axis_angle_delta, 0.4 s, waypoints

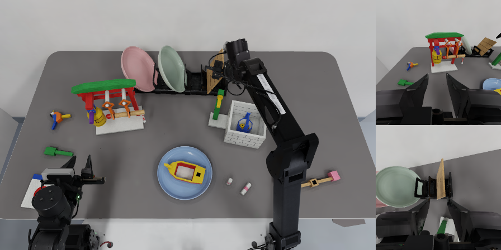R 562 -143 182, 60 16 -78, -3 -97 -23, 40. L 229 301 190, 94 1 -34, 1 -100 0, 40. Camera -3 -9 880, 45 -1 -89, 0 -100 1

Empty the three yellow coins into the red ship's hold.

right position: -8.3 -1.5 6.2; rotation: 0.71 0.63 0.32 4.0; gripper: 4.2
left position: 0.0 0.0 0.0; rotation: 0.82 0.52 -0.24 0.1; gripper: 4.0
